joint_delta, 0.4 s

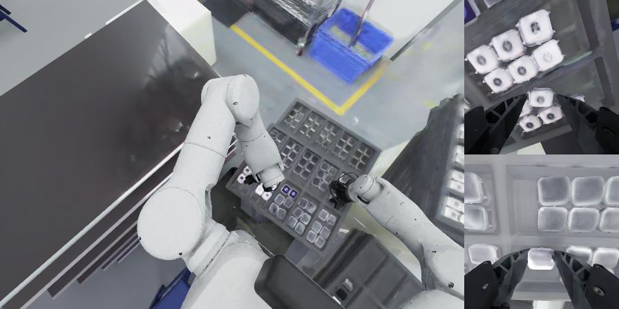R joints -4 -66 -52 -69 47 18 36, 429 -209 30, -3 0 -100, 100 8 -3, 43. L joints 177 69 -122 -109 -46 39 -13, 259 135 37, 0 8 -100, -92 39 3, 52. Camera 93 144 939, 19 16 -97, 65 -76 0

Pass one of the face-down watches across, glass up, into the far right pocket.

R496497502503501499499457 L492536534512458471533499
